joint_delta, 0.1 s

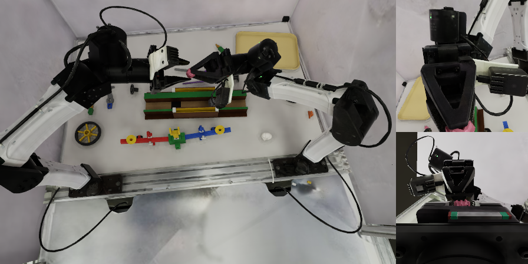R joints 43 92 64 56 -59 -88, 206 -10 405, -26 94 24, 30 31 -90, 25. L joints -51 83 91 -27 32 31, 198 11 418, 9 -95 -29, -94 1 -33, 38. Camera -145 5 885, 36 -2 -93, -9 -100 -2

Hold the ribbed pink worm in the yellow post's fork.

R500500500500500500495 L499508497502495495489
